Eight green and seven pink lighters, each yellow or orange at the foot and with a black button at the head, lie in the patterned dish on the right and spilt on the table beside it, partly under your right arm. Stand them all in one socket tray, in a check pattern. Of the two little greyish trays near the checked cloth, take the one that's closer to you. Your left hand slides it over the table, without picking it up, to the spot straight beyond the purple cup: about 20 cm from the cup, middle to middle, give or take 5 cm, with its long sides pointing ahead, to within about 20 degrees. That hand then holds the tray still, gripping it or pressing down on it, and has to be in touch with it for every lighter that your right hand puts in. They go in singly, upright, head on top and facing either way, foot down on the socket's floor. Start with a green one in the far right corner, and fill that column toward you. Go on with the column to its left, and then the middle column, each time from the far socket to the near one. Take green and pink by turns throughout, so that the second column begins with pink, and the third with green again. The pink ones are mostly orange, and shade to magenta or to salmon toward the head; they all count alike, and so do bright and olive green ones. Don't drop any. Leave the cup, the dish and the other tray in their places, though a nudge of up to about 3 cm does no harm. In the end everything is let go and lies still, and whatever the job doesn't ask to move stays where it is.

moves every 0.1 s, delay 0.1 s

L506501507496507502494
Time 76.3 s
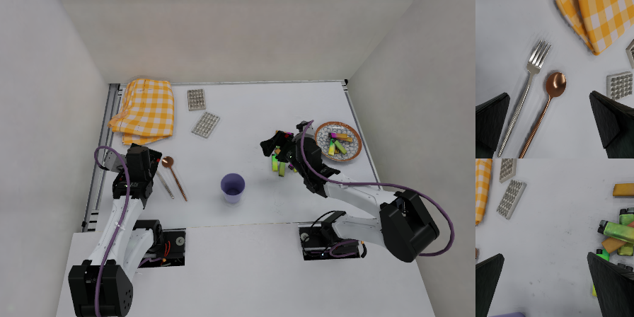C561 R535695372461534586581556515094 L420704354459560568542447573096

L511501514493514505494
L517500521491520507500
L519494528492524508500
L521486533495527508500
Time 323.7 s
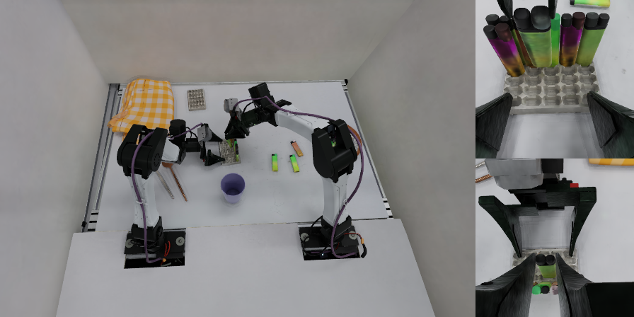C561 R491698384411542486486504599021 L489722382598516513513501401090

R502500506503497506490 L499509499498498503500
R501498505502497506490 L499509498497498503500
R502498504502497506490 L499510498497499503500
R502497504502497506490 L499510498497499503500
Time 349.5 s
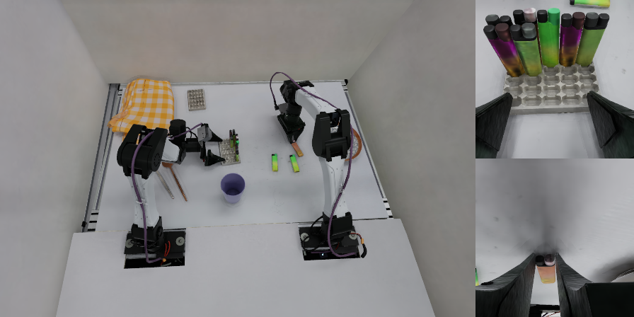C561 R562726396502600491593501536021 L489722382598516513513501401090

R500489501 L499509499498498503500
R500476501 L499509499498498503500
R500464502 L499509498497499503500
R500457501 L499509498497498503500
R501456498 L499509498497498503500
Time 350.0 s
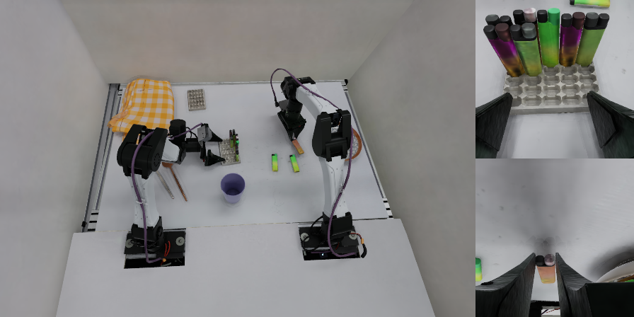C561 R562721398502600492593501536021 L489722382598516513513501401090

R501469493 L499509499498499503500
R502482491497500500490 L499509498497499503500
R502494491496500500490 L499509498497498503500
R501497494 L499509499498498503500
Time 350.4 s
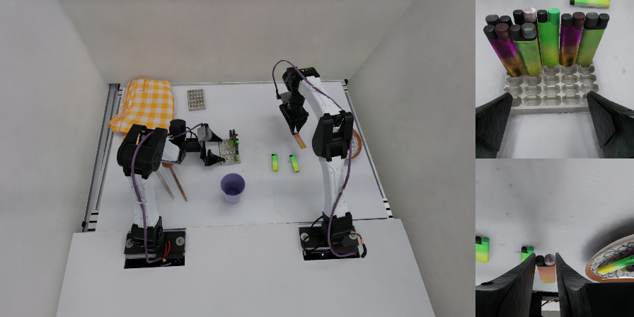C561 R562712398502600493593501535021 L489722382598516513513501401090

R500497497 L499509499498499503500
R500497499 L499509498498498503500
R500498501 L499509498497498503500
R500498501 L499509498498498503500
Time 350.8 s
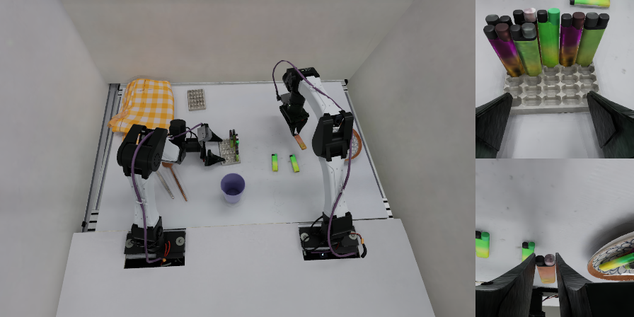C561 R562712396502600490593502535021 L489722382598516513513501401090

L499509498497498503500
L499509498497498503500
L499510498497498503500
R492489499504497506490 L499510498497499503500
R483479497507493512490 L499510498497498503500
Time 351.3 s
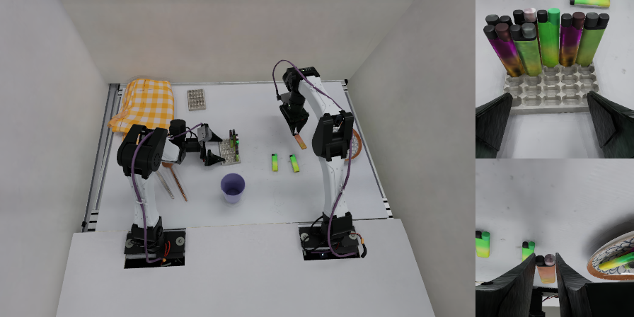C561 R562711397501600491593502535021 L489722382598516513513501401090

R476469496510489517490 L499510498497498503500
R472457497515487521490 L499509498497498503500
R468450500518485523490 L499510498497498503500
R466452500518484523490 L499510498497499503500
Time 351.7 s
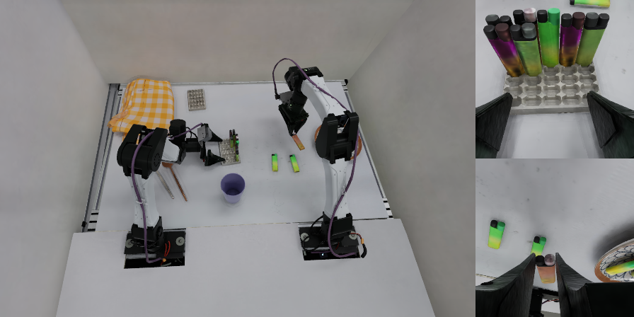C561 R558706394488599494590513541021 L489722382598516513513501401090

R463457500518483523490 L499510498497499503500
R461463498516482522490 L499510498497498503500
R458466495516481522490 L499509499498498503500
R457465496517480523490 L499509499498499503500
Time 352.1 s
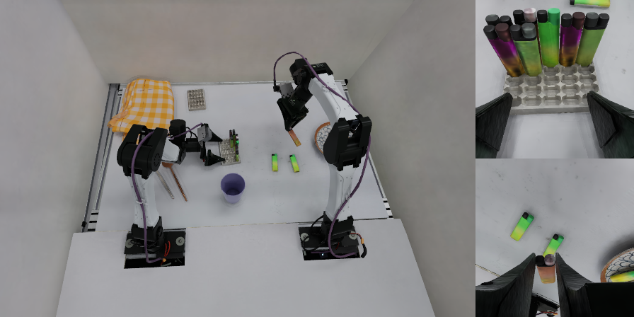C561 R551696392469595502581525554021 L489722382598516513513501401090

R456466495518480523490 L499509498497498503500
R455465496519480523490 L499509498497498503500
R453467496520480523490 L499509499498499503500
R452469495520480523490 L499509498497499503500
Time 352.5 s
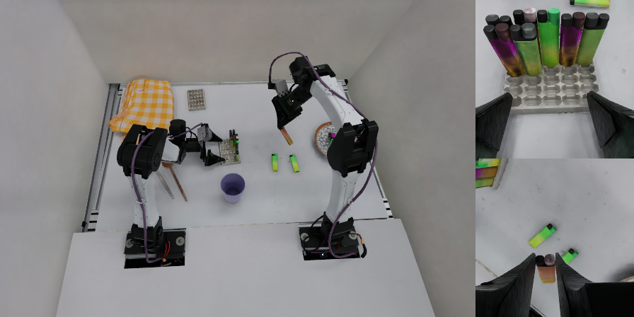C561 R541689390452587506566532568021 L489722382598516513513501401090

R451471495520480523490 L499509498497498503500
R451471495520480523490 L499509499498498503500
R451471496521480523490 L499509499498499503500
R451471495521479523490 L499509498498498503500
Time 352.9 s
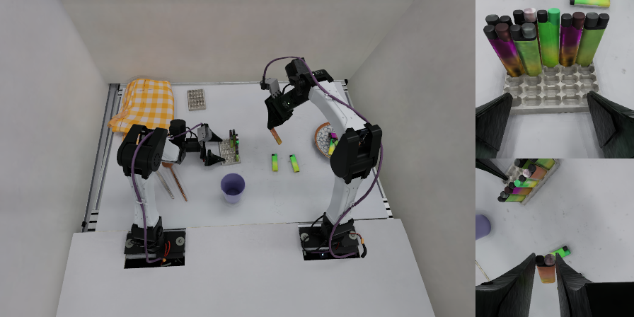C561 R530686387436577506549534580021 L489722382598516513513501401090

R451470494522479523490 L499509498497498503500
R452470494522479524490 L499509499498498503500
R452470493522479524490 L499509498497498503500
R452469492522479524490 L499509498497498503500
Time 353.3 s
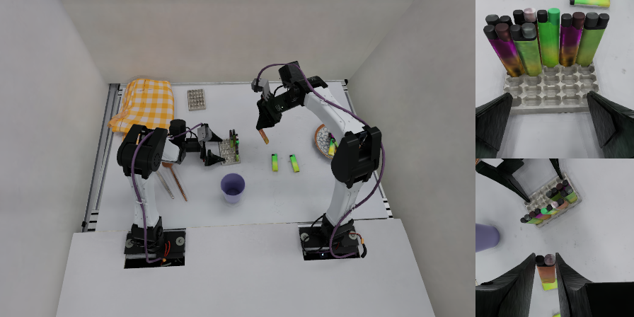C561 R519683385423564503530531590021 L489722382598516513513501401090

R452469491523478524490 L499510498497498503500
R453469490523478524490 L499510498497498503500
R454469489523478524490 L499510498497498503500
R455469489523478524490 L499510498497498503500
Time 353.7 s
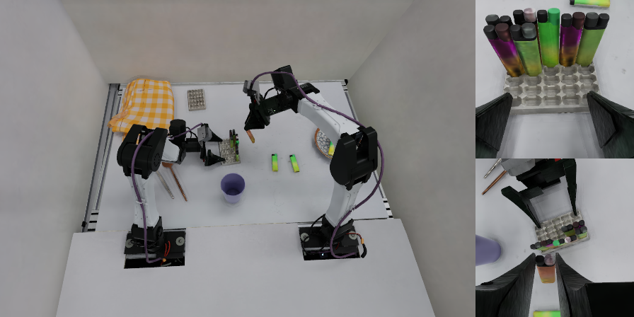C561 R508681383413550497509523597021 L489722382598516513513501401090

R455470488523478524490 L499510498497498503500
R455473487522478523490 L499510498497498503500
R462489489517483517490 L499510498497498503500
R470505491512488511490 L499510498497498503500
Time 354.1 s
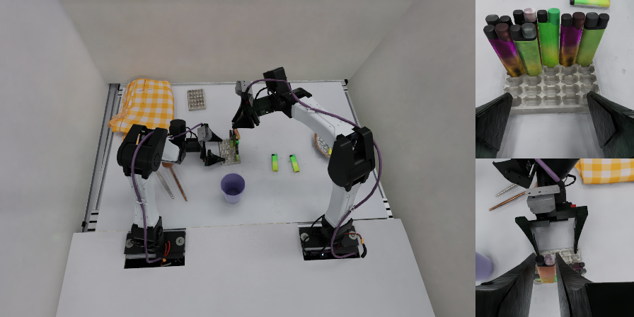C561 R497675381407534488490507599021 L489722382598516513513501401090

R480523495508492506490 L499510498497499503500
R487533497505495504490 L499510498497498503500
R492535498505496504490 L499510498497498503500
R494534498505496505490 L499509498497499503500
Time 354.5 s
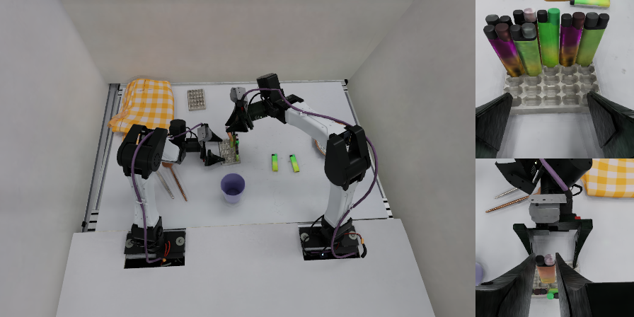C561 R492682380406532485485503599021 L489722382598516513513501401090

R495530499506496505490 L499510498497498503500
R495525500506496505490 L499509498497498503500
R496516500506496505490 L499509499498498503500
R498513500506496505490 L499509498497498503500
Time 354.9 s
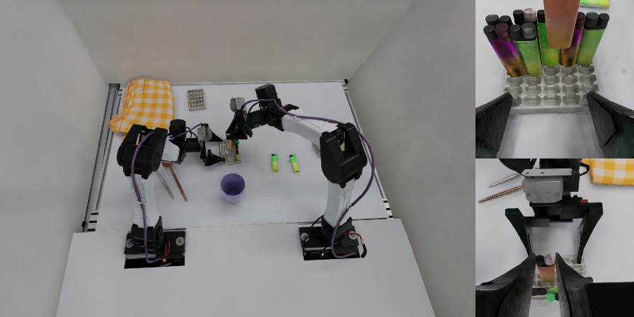C561 R492692380407532484484503599021 L489722382598516513513501401090

R500511500506497505490 L499510498497498503500
R501512499505497505490 L499510498497499503500
R501512499504497504490 L499510498497498503500
R501510500504497504490 L499510498497498503500
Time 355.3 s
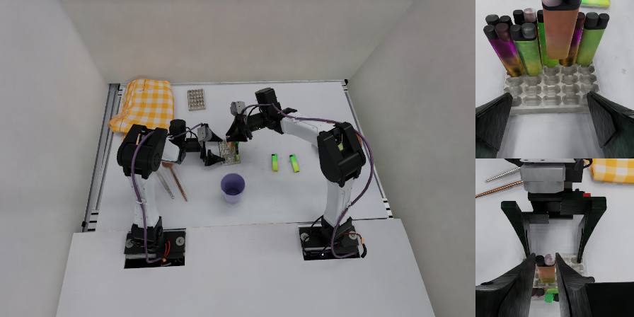C561 R493696380406531484484501599021 L489722382598516513513501401090

R500509500504497504490 L499509498498498503500
R501509499503497504490 L499510498497498503500
R500507498503497504490 L499510498497498503500
R500507498503497504490 L499510498497498503500
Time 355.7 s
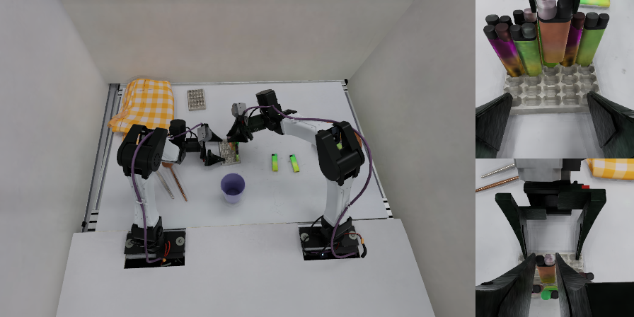C561 R493698381406531485484500599021 L489722382598516513513501401090

R500506497503497504490 L499510498497498503500
R499504497503496504490 L499510498497498503500
R499504497503496503490 L499510498497498503500
R499503497503497503490 L499510498497498503500
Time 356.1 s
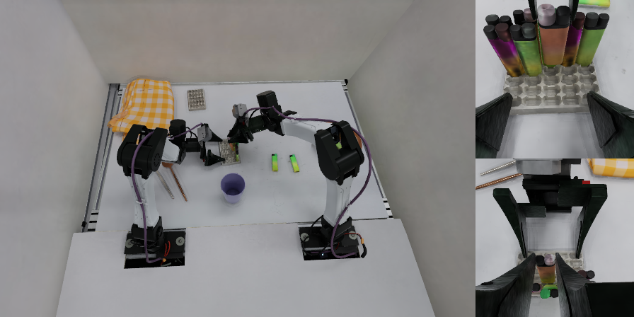C561 R494700381406531484484500599021 L489722382598516513513501401090

R499501497502497503490 L499510498497498503500
R499500497502497503490 L499510498497498503500
R499500497502497503490 L499510498497498503500
R499500497502498503490 L499510498497498503500
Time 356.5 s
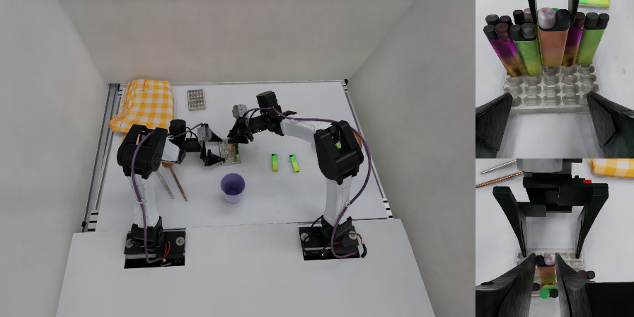C561 R494700381406530484483499598021 L489722382598516513513501401090

R499501498501498502490 L499510498497498503500
R499501498 L499510498497498503500
L499510498497498503500
L499510498497498503500
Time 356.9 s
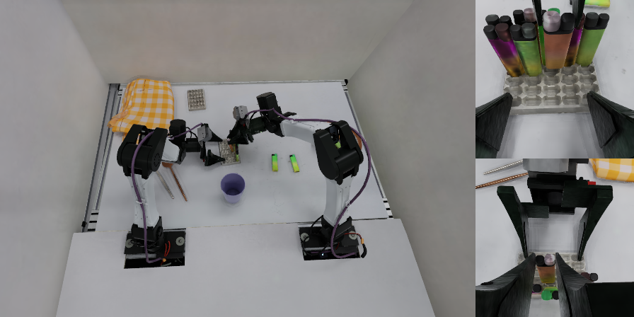C561 R494700380406529482481498598021 L489722382598516513513501401090

L499510498497498503500
L499510498497498503500
L499510498497498503500
R501501502 L499510498497498503500
R502503502 L499510498497498503500
R502504503 L499510498497498503500
R503505503 L499510498497498503500
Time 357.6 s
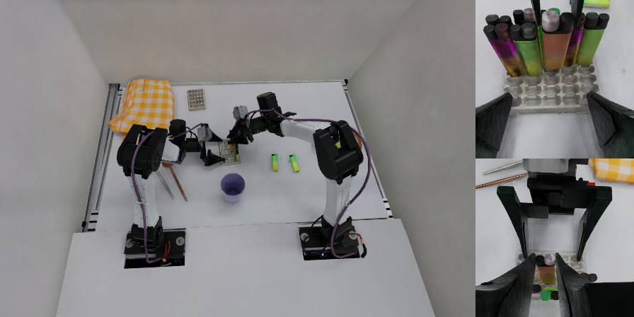C561 R494700380406528482481498598021 L489722382598516513513501401090

R502505502 L499510498497499503500
R502505502 L499510498497498503500
R501505501 L499510498497498503500
R500505501 L499509498497498503500
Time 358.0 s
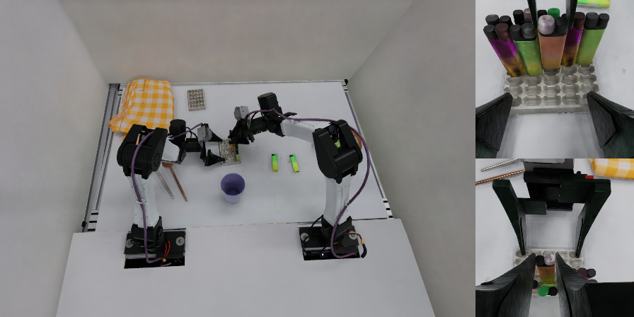C561 R495702381406529482481498598021 L489722382598516513513501401090

R499505500 L499510498497499503500
R499505500 L499510498497498503500
R499505500 L499509498497498503500
R499505499 L499509498498498503500
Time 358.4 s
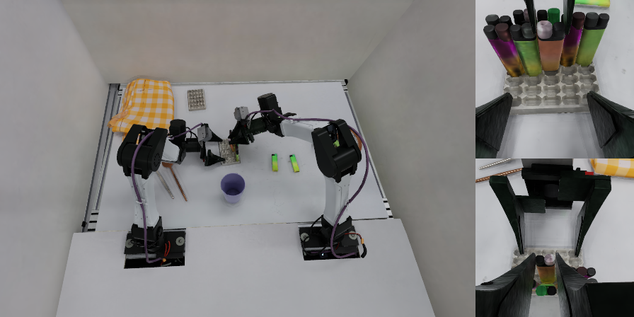C561 R494703381406529482481498598021 L489722382598516513513501401090

R499505499 L499510498497498503500
R499505499 L499510498497498503500
R499505500 L499510498497498503500
R499505500 L499510498497498503500
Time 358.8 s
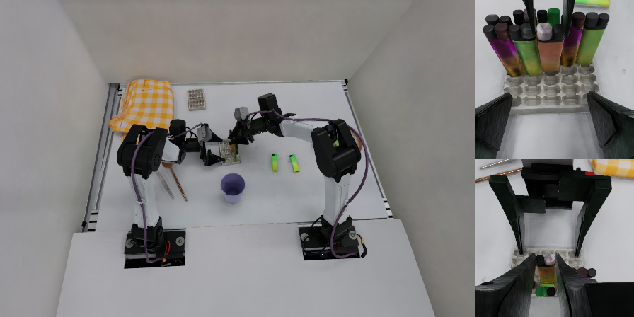C561 R494703381406528482481497598021 L489722382598516513513501401090

R499505500 L499510498497498503500
R500505500 L499510498497498503500
R500505500 L499510498497498503500
R500505500 L499510498497498503500
R500505500 L499510498497498503500
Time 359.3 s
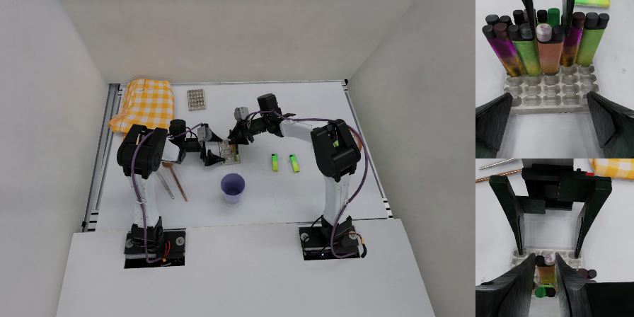C561 R494703381406527482480497598021 L489722382598516513513501401090

R500505500 L499510498497498503500
R500504500 L499510498497498503500
R500504500 L499510498497498503500
R500504500 L499510498497498503500
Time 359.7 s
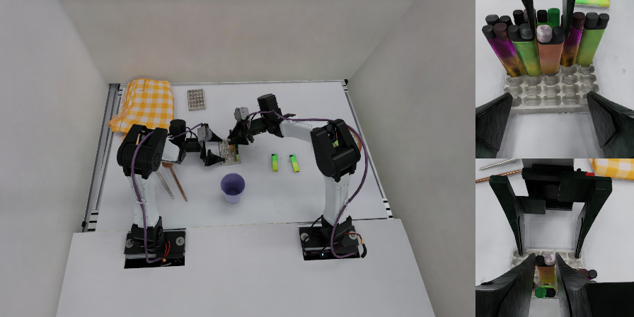C561 R494704381405527482480497598021 L489722382598516513513501401090

R500504500 L499510498497498503500
R500504500 L499510498497498503500
R501504500 L499510498497498503500
R501503500 L499510498497499503500
R500503500 L499510498497498503500
R500503499 L499510498497498503500
R501503499 L499509498497499503500
R501502498 L499510498497499503500
R501502497 L499510498497498503500
R501502497 L499509499498498503500
R501502497 L499509499498498503500
R501501497 L499509498497498503500
R502499498 L499510498497498503500
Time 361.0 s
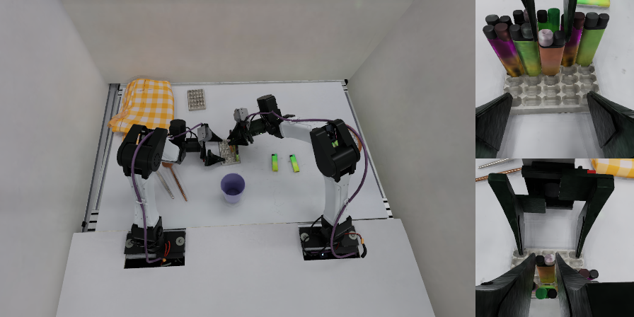C561 R494704381406528482481497598021 L489722382598516513513501401090

R501499498 L499510498497498503500
R501499498 L499510498497498503500
R501499498 L499510498497498503500
R501499498 L499510498497499503500
R501499498499500500514 L499510498497498503500
R501498498 L499510498497498503500
R501498498 L499509498497499503500
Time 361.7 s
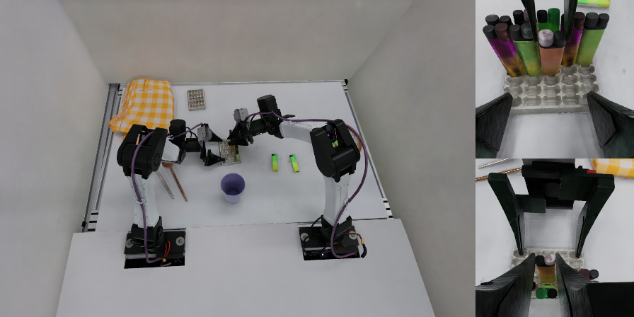C561 R494704381406528482480497598026 L489722382598516513513501401090

R501498500500500500494 L499510498497499503500
R502496501500501500493 L499509498497498503500
R502495501500501500493 L499509499498498503500
R504490501 L499509499498498503500
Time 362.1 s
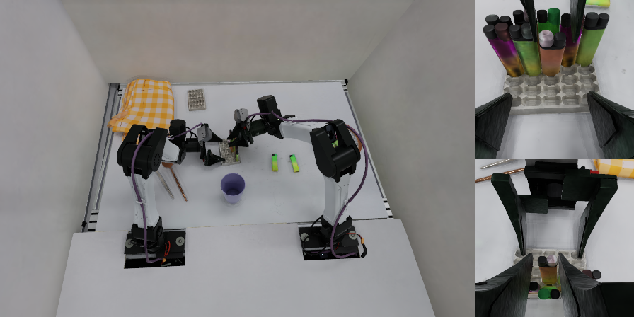C561 R494704380406527482480497598028 L489722382598516513513501401090

R505485501 L499509498497499503500
R511477502 L499509498497498503500
R516469504 L499509498497498503500
R526462507 L499509499498498503500
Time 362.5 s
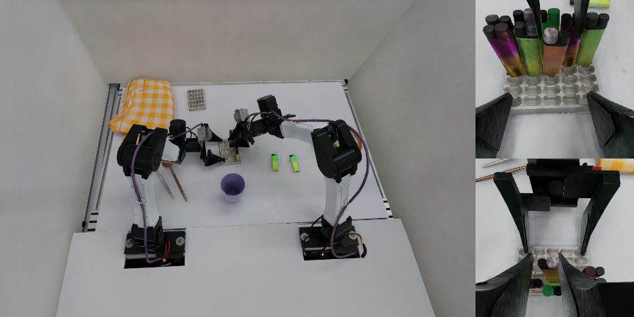C561 R495704379406530482481501598027 L489722382598516513513501401090

R534455511504499503500 L499509498497499503500
R532455512502502500508 L499509498497499503500
R528459508498505497508 L499509498497498503500
R522465502494508494508 L499509499498498503500
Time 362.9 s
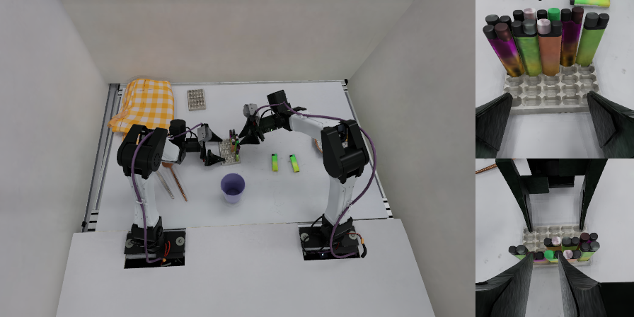C561 R506702382408535485486508599030 L489722382598516513513501401090

R518468501492509492500 L499509499498499503500
R519469505492512491500 L499509498497498503500
R521470508491513490500 L499509498497498503500
R523471509491515490500 L499509499498499503500
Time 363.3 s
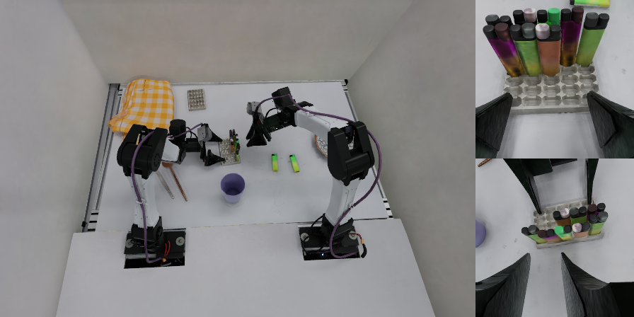C561 R513701379412546487497523597033 L489722382598516513513501401090

R522471509491515490500 L499509498498499503500
R522472509491516490500 L499509498498498503500
R521472509491516489500 L499509499498498503500
R521473509492516489500 L499509499498498503500
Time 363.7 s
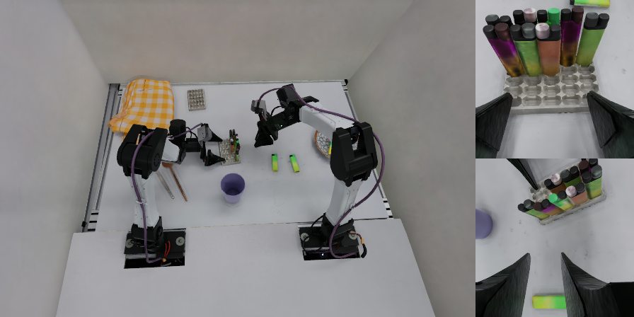C561 R521702379420559491516536592033 L489722382598516513513501401090

R521474510492516489500 L499509498497499503500
R522476509492517489500 L499510498497498503500
R523478510492517488500 L499509498497498503500
R523481510492518488500 L499509498498499503500
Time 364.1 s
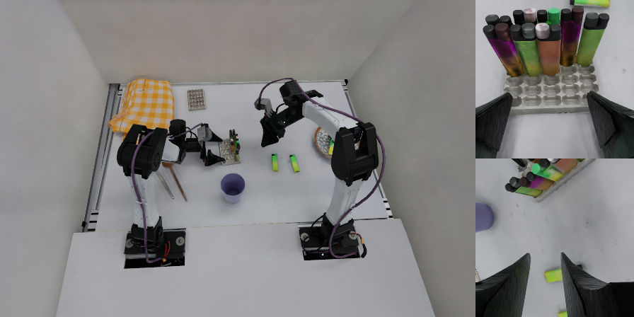C561 R528701378431572493536543583033 L489722382598516513513501401090

R522483510491518487500 L499509498497499503500
R522487509491518487500 L499509498497498503500
R522491509490518487500 L499509499498498503500
R523496509490518486500 L499509499498499503500
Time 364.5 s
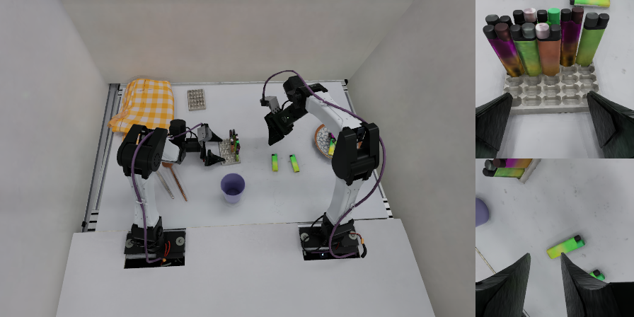C561 R535699378443582495555543571033 L489722382598516513513501401090

R523499509490519485500 L499509498498499503500
R523500509491519485500 L499509498498498503500
R522500509492519485500 L499509499498498503500
R522501510492519484500 L499509499498498503500
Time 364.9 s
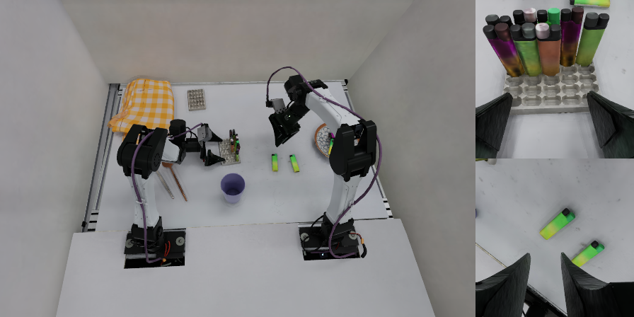C561 R543702378459591491573539556033 L489722382598516513513501401090

R522502511493519484500 L499509498497499503500
R522504511493519483500 L499510498497498503500
R522506509494519483500 L499509498497498503500
R522507509495519482500 L499509499498498503500
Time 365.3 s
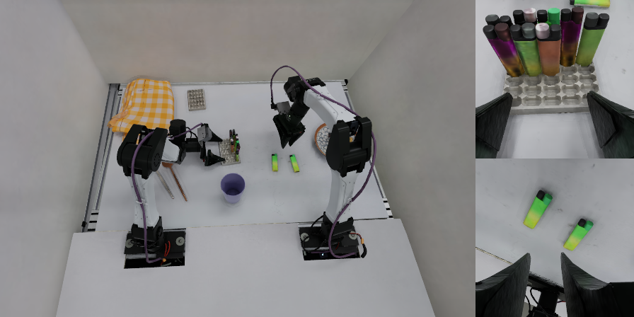C561 R550705377476596486587528540033 L489722382598516513513501401090

R521508509495518482500 L499510498497498503500
R515503511498514487500 L499510498497498503500
R513502512499513488500 L499510498497498503500
R512501511500512489500 L499510498497499503500
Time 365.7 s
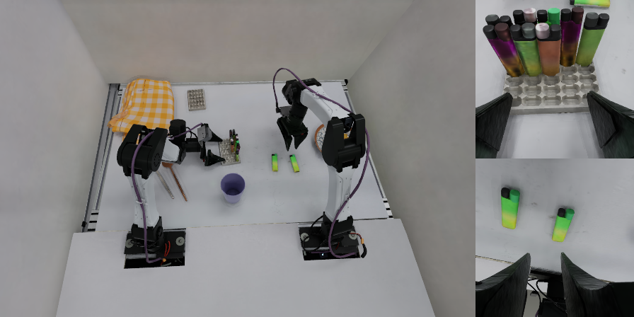C561 R556709377492598480595513527033 L489722382598516513513501401090

R511501511501512490500 L499510498497498503500
R509501511501510492500 L499510498497498503500
R505502511502508496500 L499509498497498503500
R502502512504506499500 L499510498497498503500
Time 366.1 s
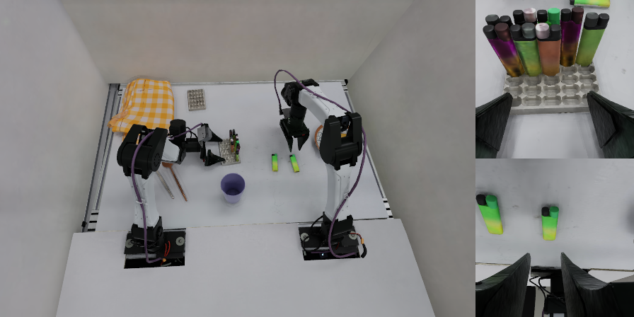C561 R560711377502597477598503519033 L489722382598516513513501401090

R499503512504504501500 L499510498497498503500
R498504512505504501500 L499510498497498503500
R497506512505503502500 L499510498497498503500
R497507511504503502500 L499510498497498503500
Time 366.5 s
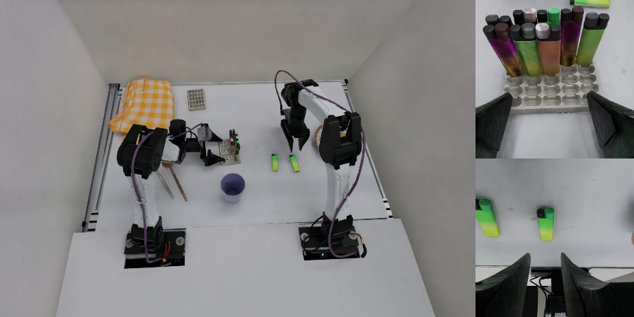C561 R560712377504597477598500518033 L489722382598516513513501401090

R498505511504503502500 L499510498497498503500
R498503512504503502500 L499510498497498503500
R498503511504503502500 L499510498497499503500
R497503511504503503500 L499510498497498503500
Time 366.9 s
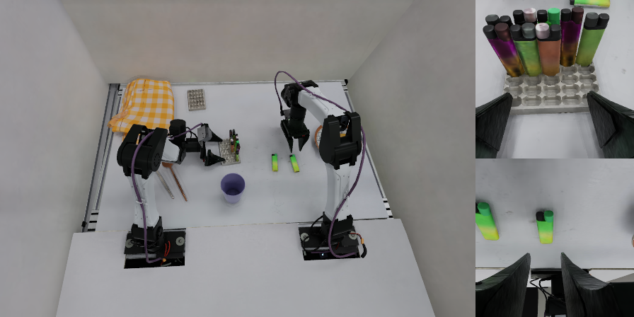C561 R561713377504597478598500518033 L489722382598516513513501401090

R497503511504503503500 L499510498497498503500
R497502510503503503500 L499509498497499503500
R497501507502502502500 L499510498497498503500
R497499505 L499509498497498503500
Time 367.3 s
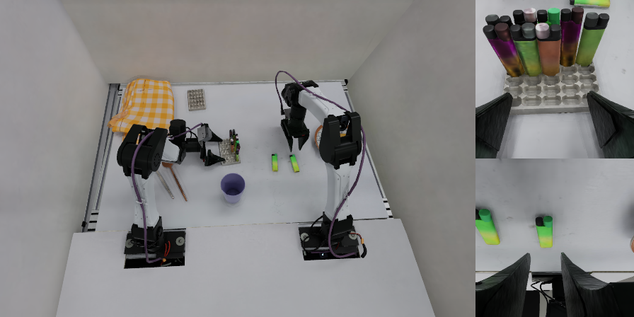C561 R561714378504598479599500516033 L489722382598516513513501401090

R496497504 L499509499498499503500
R497496504 L499509498497499503500
R497496503 L499509498497498503500
R498497502 L499509499498498503500
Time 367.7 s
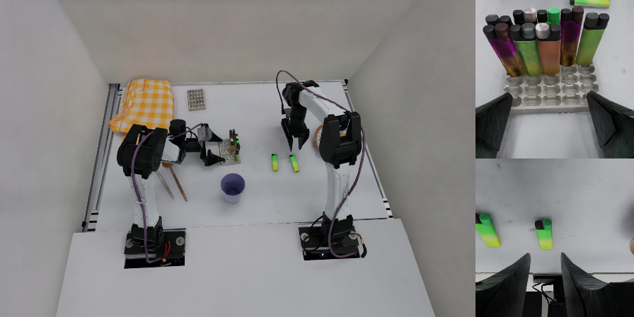C561 R561714379503598480599500515033 L489722382598516513513501401090

R499498500 L499509499498498503500
L499509498497499503500
L499509498497499503500
L499509498497498503500
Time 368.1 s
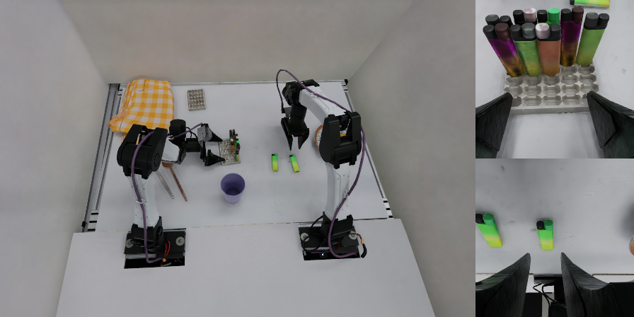C561 R560714380502598481599501515033 L489722382598516513513501401090

R499509498500500500509 L499509499498498503500
R498517498500500501509 L499509499498498503500
R498519498500500501507 L499509498498498503500
R499522497 L499509498497498503500
R499521498 L499510498497498503500
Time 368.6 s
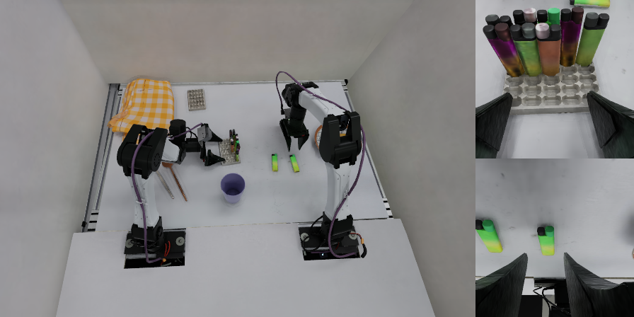C561 R560716380501598482599501514040 L489722382598516513513501401090

R499521497 L499510498497499503500
R500519496 L499510498497498503500
R500518496 L499510498497498503500
R500518496 L499509498498498503500
